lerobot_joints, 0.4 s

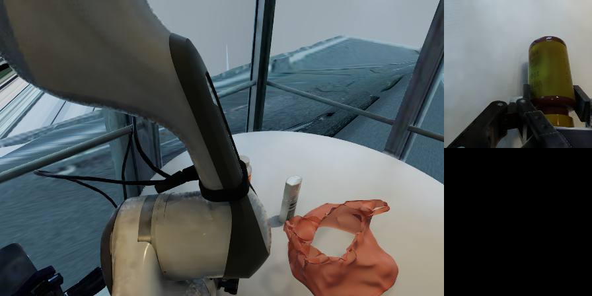R joints -16 20 -15 -151 110 130 17, 427 -122 27, 67 37 -64, 48 -88 0, 49. Camera 143 -384 532, 66 55 -52, 66 -75 4
{"j1.pos": -16.1, "j2.pos": 20.2, "j3.pos": -15.5, "j4.pos": -150.5, "j5.pos": 109.5, "j6.pos": 130.0, "j7.pos": 17.2, "grip.pos": 55}

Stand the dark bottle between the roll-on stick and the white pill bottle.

{"j1.pos": -14.5, "j2.pos": 9.1, "j3.pos": -16.7, "j4.pos": -153.9, "j5.pos": 101.5, "j6.pos": 135.4, "j7.pos": 24.9, "grip.pos": 9}
